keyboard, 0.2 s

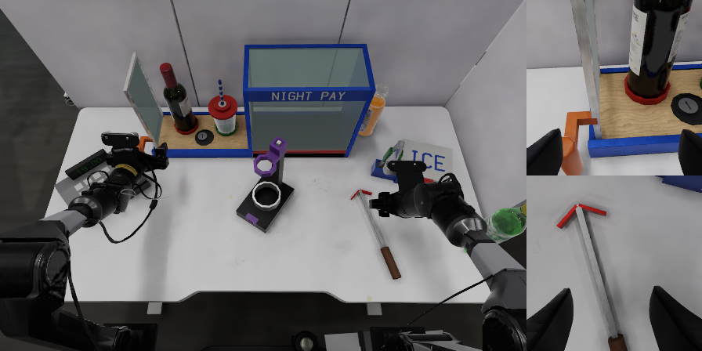R 299 736 306, 0 94 34, 100 1 -2, 52. L -302 710 459, 7 49 87, 100 -1 -7, 78. Camera 855, -1 88 47, 100 1 0

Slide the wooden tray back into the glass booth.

R> x1 L> a25 f19 s13 k1 q2 x5
